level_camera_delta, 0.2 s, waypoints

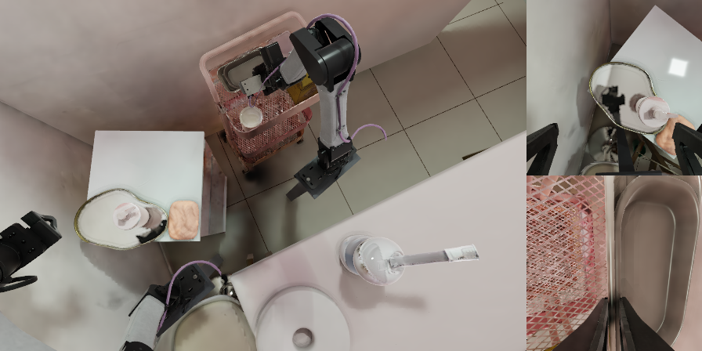R 6 902 531, -43 81 40, -42 -57 70, 8. L -442 547 -22, -27 89 36, 78 -1 62, 89. Camera 969, 3 98 18, 100 -3 0

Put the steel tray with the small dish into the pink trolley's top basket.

R503526500499499500492 L500500500500500500501
